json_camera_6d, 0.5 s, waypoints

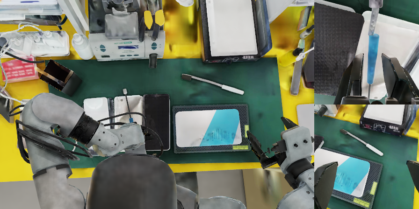R 251 54 678, -32 -67 67, 93 -34 11, 82. L -65 83 819, -4 8 100, -97 23 -6, 22. Camera 854, 3 -12 -99
{"right": {"position": [0.251, 0.054, 0.678], "rotation": [-0.153, -0.658, -0.737, 0.935, -0.338, 0.108], "gripper": 0.082}, "left": {"position": [-0.065, 0.083, 0.819], "rotation": [0.229, 0.971, -0.073, -0.973, 0.225, -0.058], "gripper": 0.022}}

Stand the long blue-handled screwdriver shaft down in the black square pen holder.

{"right": {"position": [0.251, 0.054, 0.678], "rotation": [-0.153, -0.658, -0.737, 0.935, -0.339, 0.108], "gripper": 0.082}, "left": {"position": [-0.065, 0.083, 0.819], "rotation": [0.229, 0.971, -0.072, -0.973, 0.225, -0.058], "gripper": 0.000}}
